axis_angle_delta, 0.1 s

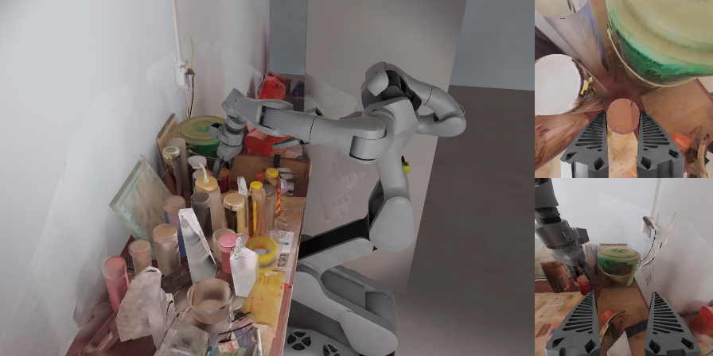R 350 -317 179, 92 -17 -36, -16 -98 7, 119. L 561 -171 83, 27 -14 -95, -46 -89 0, 73. Camera 124 1501 1234, 12 -82 -56, -99 -15 0

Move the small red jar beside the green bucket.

right position: 0.0 0.0 0.0; rotation: 0.65 0.42 0.63 0.1; gripper: 11.9
left position: 0.3 0.1 0.0; rotation: 0.04 -1.00 0.04 0.3; gripper: 6.8
